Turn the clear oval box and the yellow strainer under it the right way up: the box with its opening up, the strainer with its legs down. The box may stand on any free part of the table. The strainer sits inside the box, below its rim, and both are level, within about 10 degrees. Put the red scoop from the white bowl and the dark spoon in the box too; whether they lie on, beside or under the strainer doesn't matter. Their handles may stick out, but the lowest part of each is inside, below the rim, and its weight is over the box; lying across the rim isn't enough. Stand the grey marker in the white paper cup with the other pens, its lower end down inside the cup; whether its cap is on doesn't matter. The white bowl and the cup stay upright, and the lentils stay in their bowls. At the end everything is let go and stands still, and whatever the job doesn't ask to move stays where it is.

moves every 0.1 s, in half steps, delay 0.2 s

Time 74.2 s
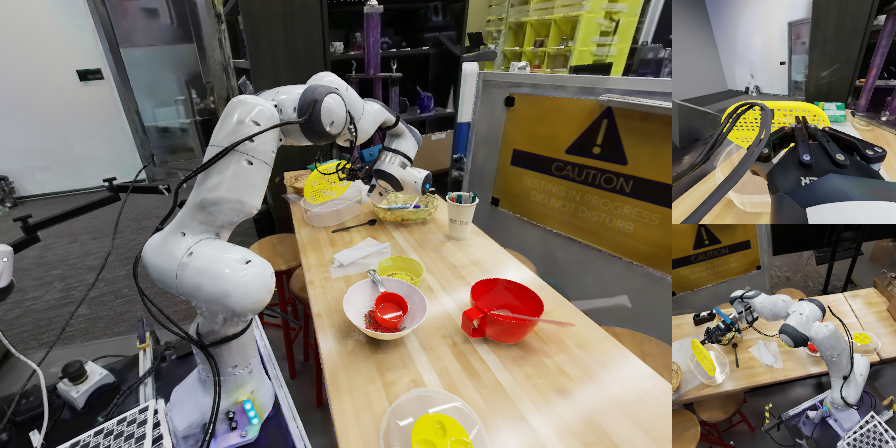C528 R503597543432509573574504568006e481524419

R510542492502500492494
R516536488500500490494
R518534484494498484494
R518538480488498478494
R516546480482498472494
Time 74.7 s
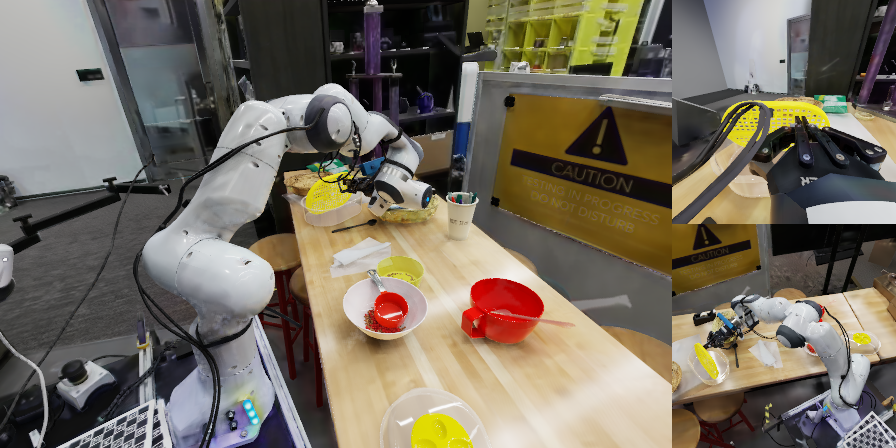C528 R504604542433510573574504567006e483528421

R518554478474498468494
R516564478468500464494
R514572478464502462494
R512580478464502462494
R510590478466502464494
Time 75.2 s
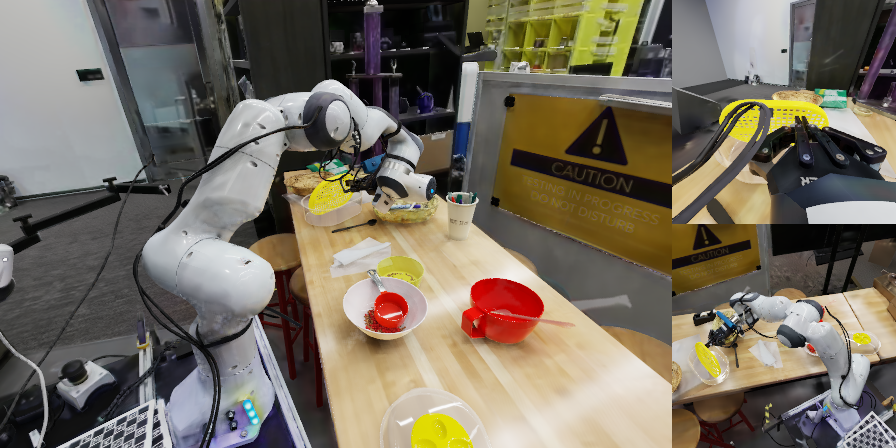C528 R506605540433522571573501569006e482526420

R510594478468502468494
R508600478472502470494
R504596478476502476494
R502594480478502478494
R500594480478502480494
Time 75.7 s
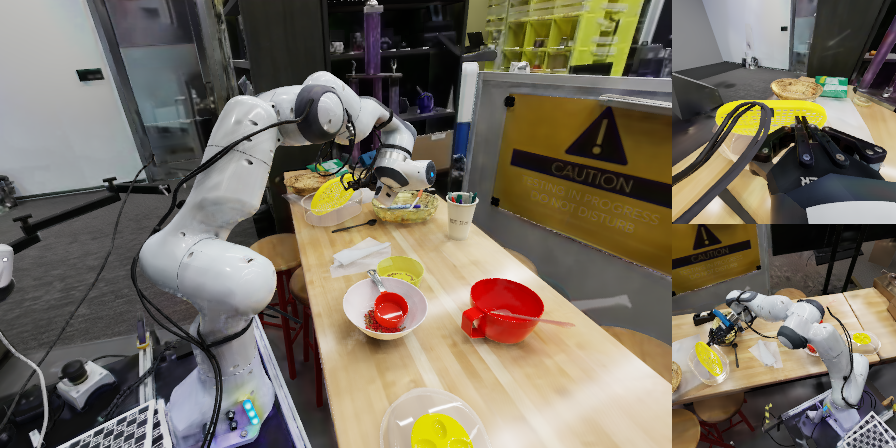C528 R508606540435533569573500568006e479524420

R496590480480500480494
R492582482482500482516
R490574484484498484516
R490554488488498488515
R498512496498498494507
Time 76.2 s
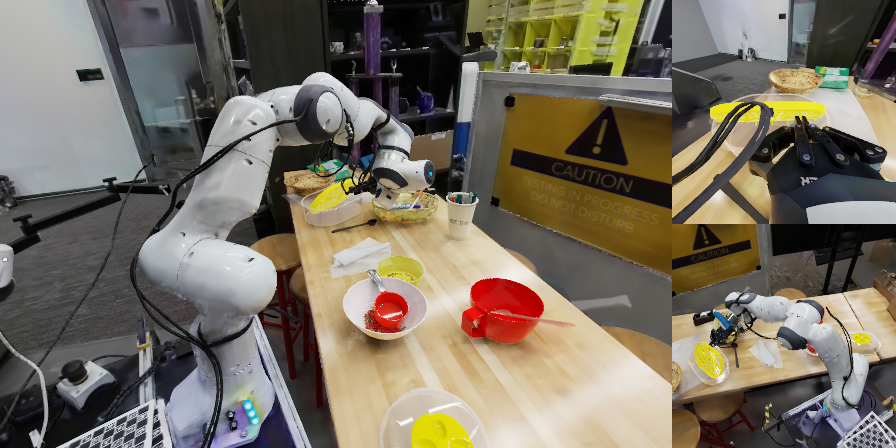C528 R508617538439543566574502568014e479524421

R506504496
R506502494
R506502494
R506502494
R506502494
R506502494
R506502494
R516488484
R526476472
R536458460502500500478
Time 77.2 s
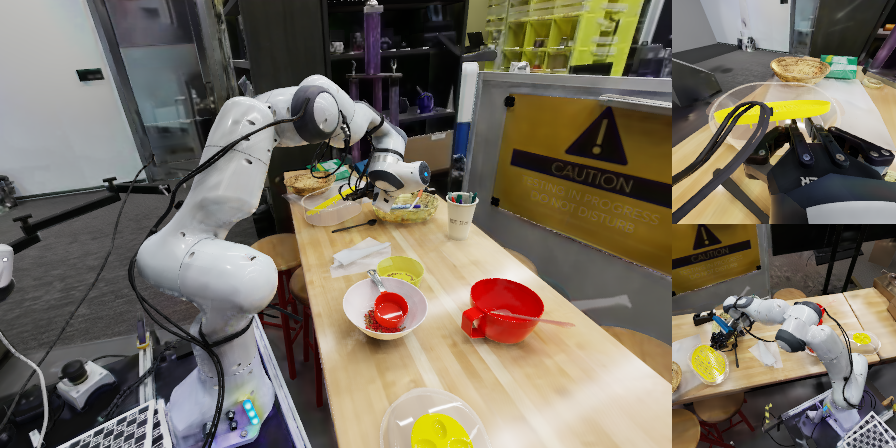C528 R507618538439545565573501568021e477524422

R546438450502500500478
R534412456500502500481
R520388464498500500490
R494396476486500488494
R474412482474500478495
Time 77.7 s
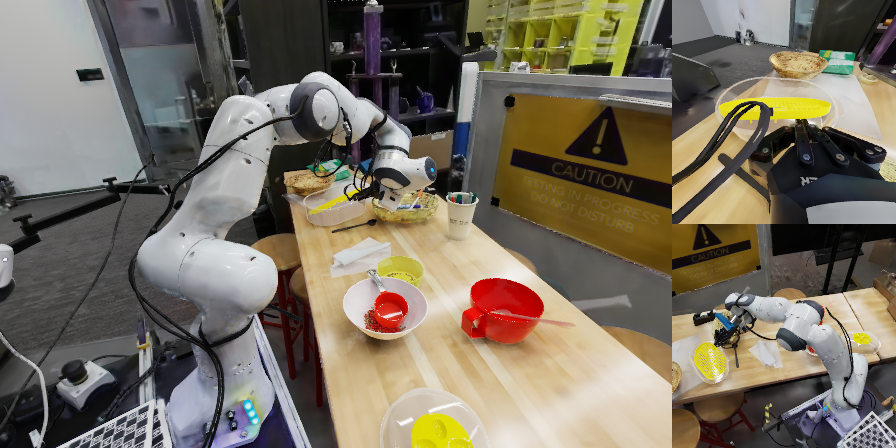C528 R513616533441550563573500568005e476522420

R458438486456502460495
R444458490444504448495
R440470490440504442495
R442476488440504440495
R450494480444504448494
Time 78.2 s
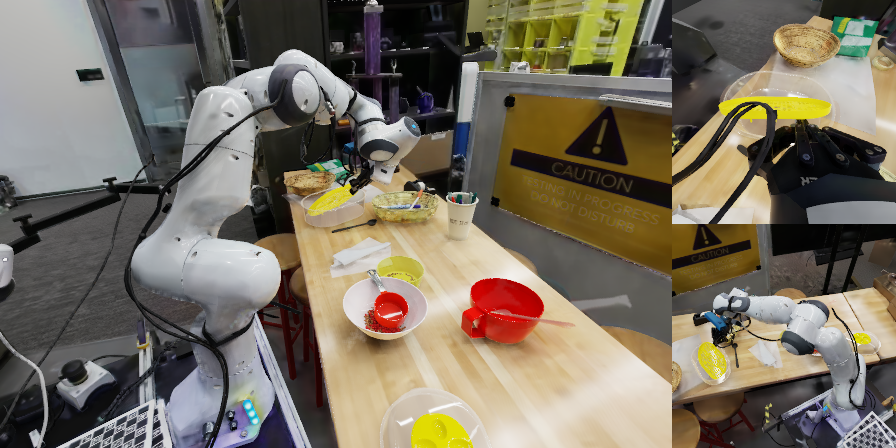C528 R508609533459580543572500569006e466515417

R462516474446504454495
R478550470458504470495
R488582468466502480494
R496604468474500492495
R496620466478500498495
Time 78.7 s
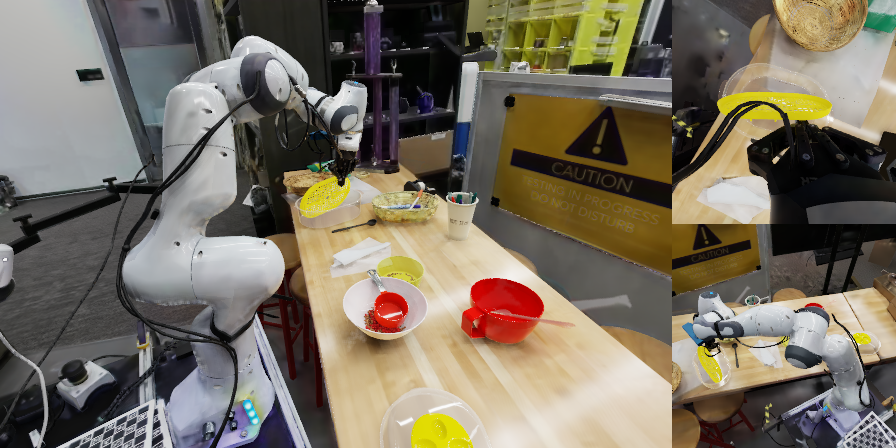C528 R500604534487597522574495567005e454511417

R496634466480500500495
R496646466480500500495
R496658466480500500495
R496672466480500500495
R494678466480500500495
R500500500500500500495
hold
R500500500
R500500498
R502500496
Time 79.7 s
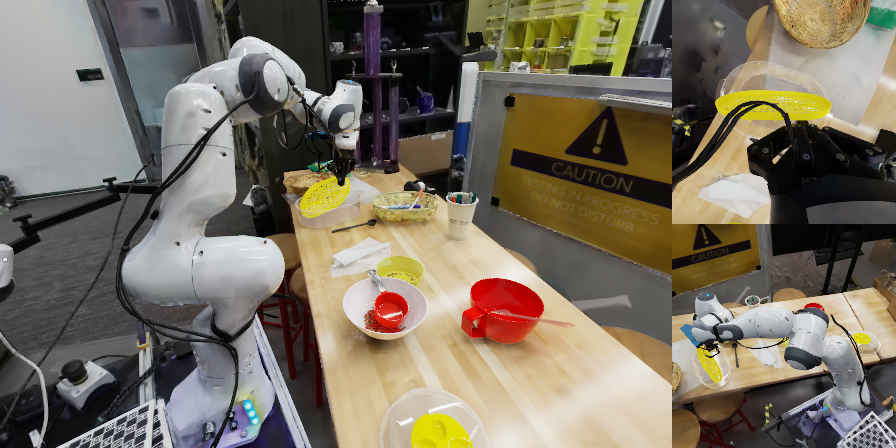C528 R500604535489597521573493568005e454512417

R502500496
R502490496
R502480494500506502495
R504482486502516504495
R504484478504526506495
R506486472506534508495
R506488464508538510495
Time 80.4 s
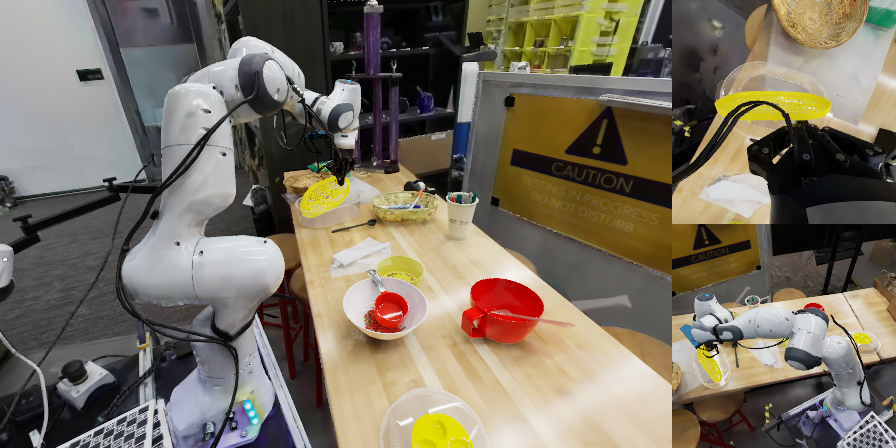C528 R500604535490597522576493565005e453511417

R506496460514532516495
R504502456520526520495
R504510456526518526495
R504514458530512528495
R504520462534506528495
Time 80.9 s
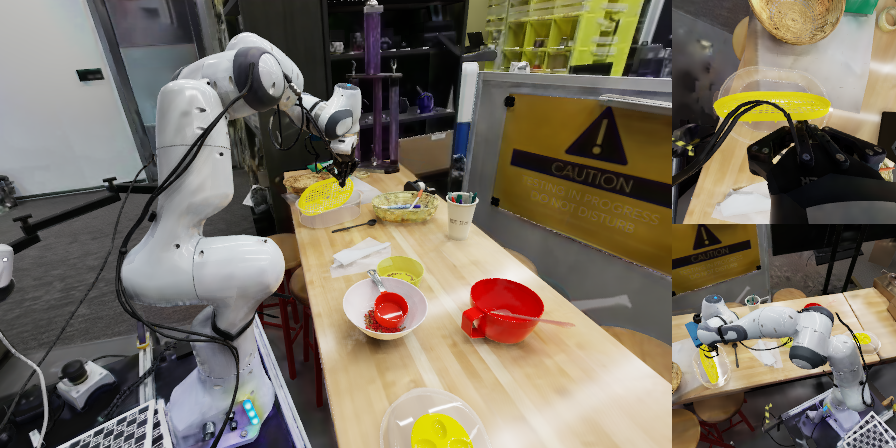C528 R502605532490594531586492550005e453508413

R502522466536502526495
R498518474532500520495
R494512480526498516495
R492500490520498512495
R492492498516498508495
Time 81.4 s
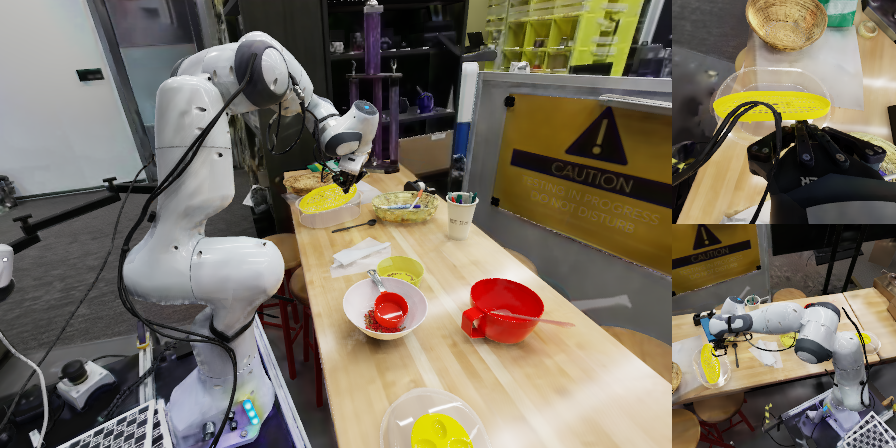C528 R504609529480585549589494546005e456506409

R490488500512498506495
R490488498510498506495
R492486498508498506495
R494486496508498506495
R494486496506498506495
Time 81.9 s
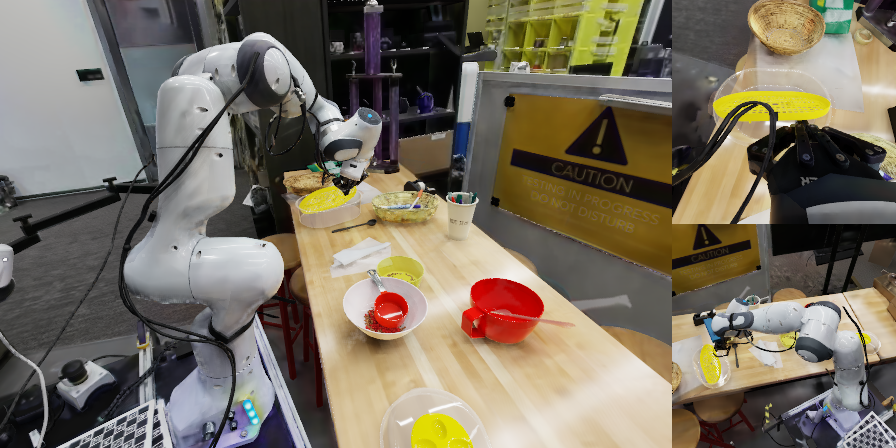C528 R504610529479583552589493546005e457505408

R494486496506498506495
R496486496506500504495
R496484496504500504495
R496484496
R498482498
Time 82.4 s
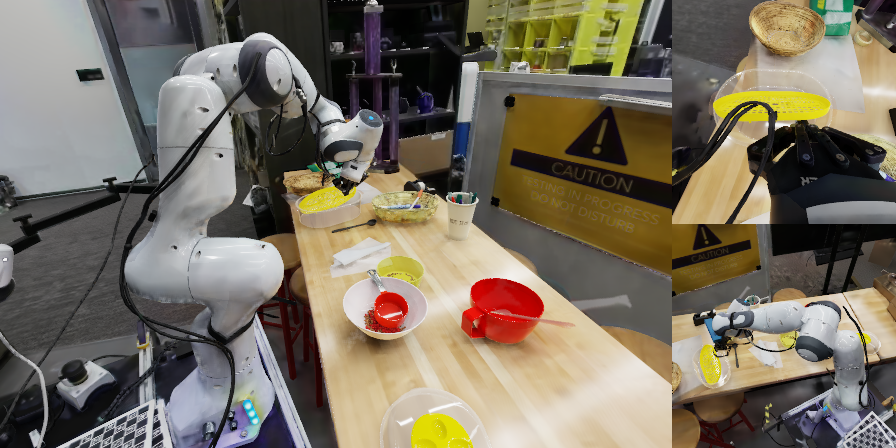C528 R504610528478582553589494546005e457505408

R498484500
R498490500
hold
hold
hold
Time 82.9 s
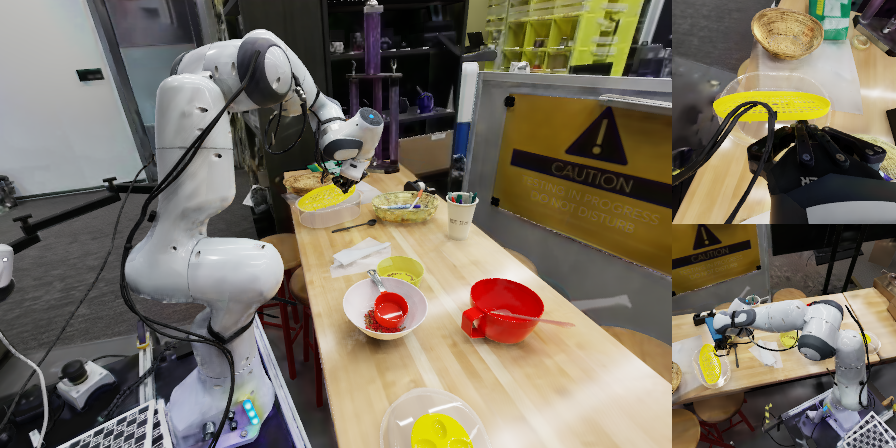C528 R503608528478581554589494546005e457504406

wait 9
R502502502
R504512502506502504495
R506522500512504508495
R508530500518504510495
R510534498520502508495
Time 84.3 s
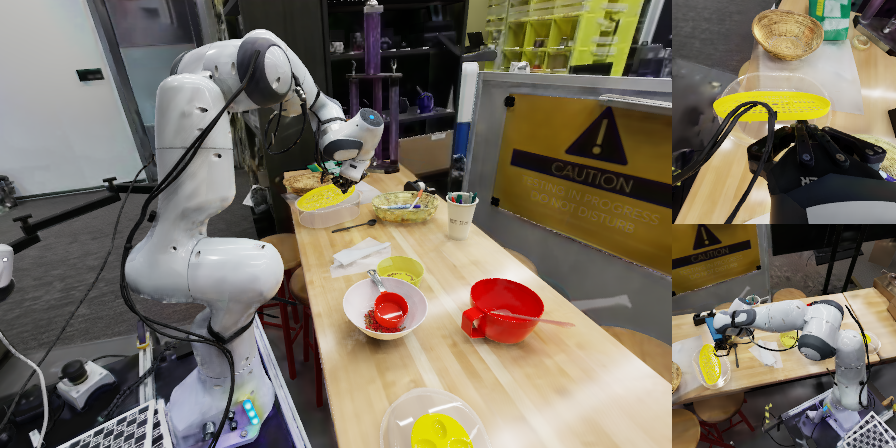C528 R503609528476579556589496545005e458505407

R510530498522502508495
R508526500522500508495
R506522500522500508495
R506522498522498508495
R504518498518498506495
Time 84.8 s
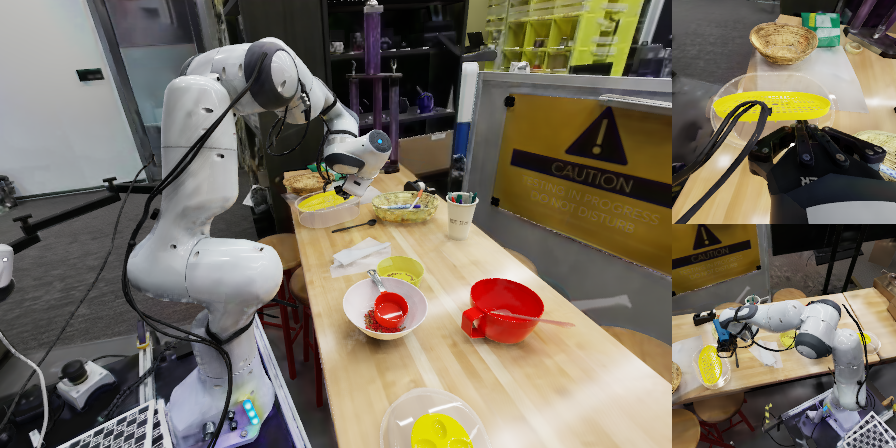C528 R504615528471569566591497542005e461506408

R504516498516498504495
R504508500512500502495
R502502502508500500495
hold
hold
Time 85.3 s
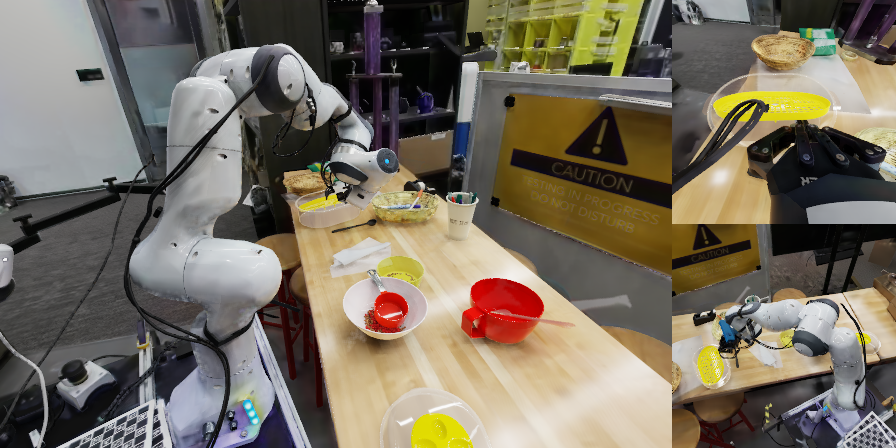C528 R504617527468561572591498542005e463508409

R502500502502500496523
R502500502502500496523
R502500502502500496522
R502500500500500498513
R504502498500500498505
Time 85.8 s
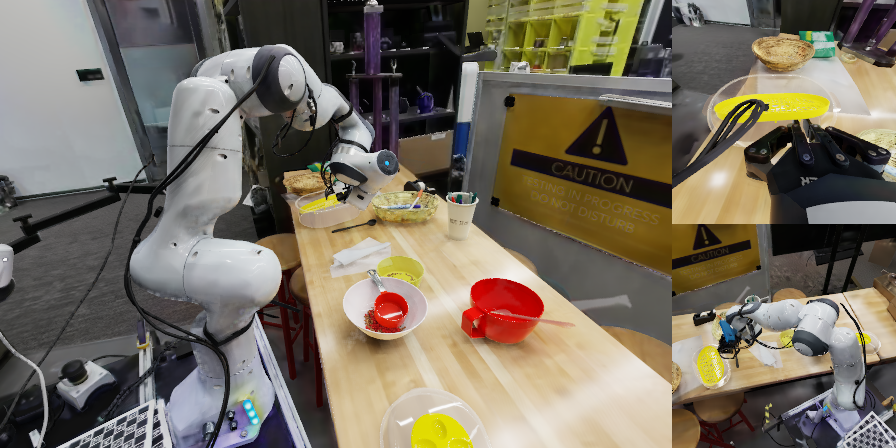C528 R504617528468560573591497542023e463508409

hold
hold
hold
hold
hold
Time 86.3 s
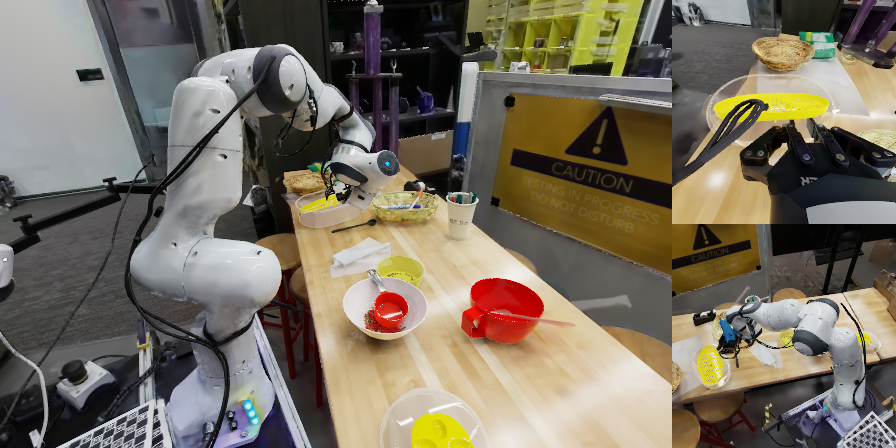C528 R504617528468560573590496542028e463508409

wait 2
R504492492
R506484482
R510476474
R510470466
R510462458
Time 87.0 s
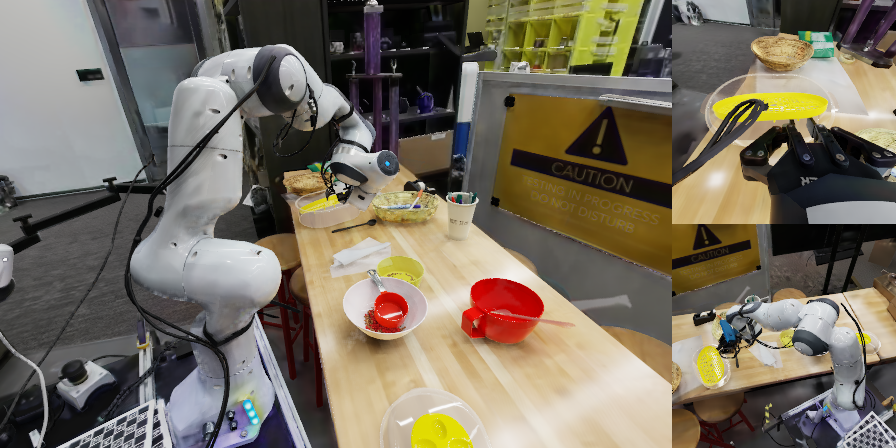C528 R506616527469560574591496542028e463507408

R508456452
R508450448
R506448446
R502454454496498504500
R496464460496498506500
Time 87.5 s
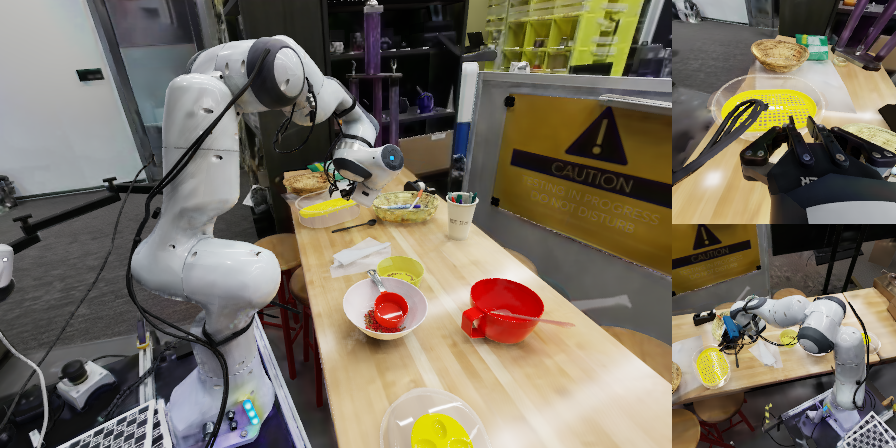C528 R509610522471561574591493542028e463504403

R492476470496498508500
R490488478496498508500
R490494482496498508500
R490496484496498508500
R490496484496498508500
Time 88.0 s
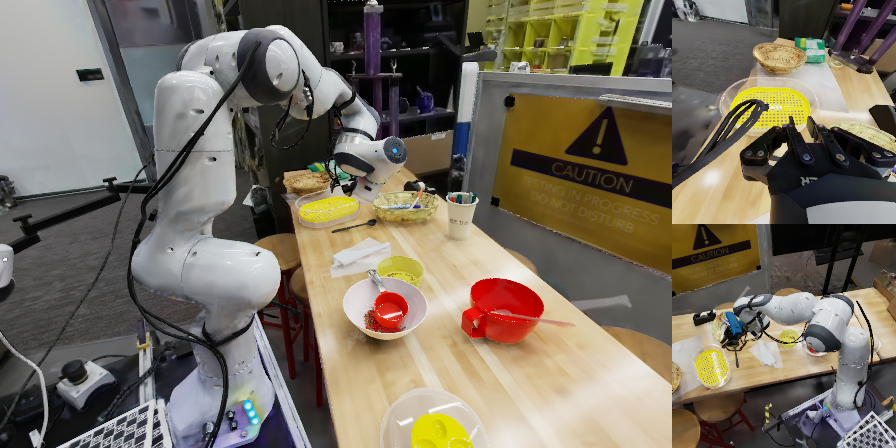C528 R510606519471561574591492541028e462502399

R490494486496498508500
R492492488498498506500
R494492492
R496494496
R496498498
